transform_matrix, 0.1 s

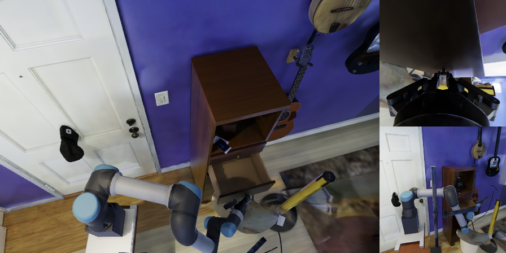R 806 141 -205, 54 71 -46, 52 15 84, 15. Camera 446 -258 1325, 1 51 -86, 100 -1 0
matrix: -0.663 0.523 0.535 0.806 0.689 0.148 0.709 0.141 0.292 0.839 -0.459 -0.205; gripper: 0.015

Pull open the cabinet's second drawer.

matrix: -0.658 0.527 0.538 0.810 0.693 0.143 0.707 0.124 0.295 0.838 -0.460 -0.204; gripper: 0.000
